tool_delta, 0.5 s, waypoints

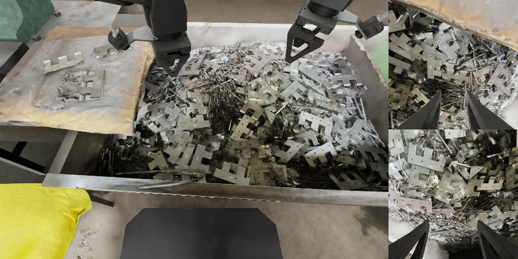R 236 257 369, -7 100 5, -52 1 -85, 65. L -54 275 331, -4 100 7, -29 -8 95, 33. Base. Camera 503, 0 86 51, 100 0 0

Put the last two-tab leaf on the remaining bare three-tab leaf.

R500500500500500500501 L455432581497503515501 B500500500
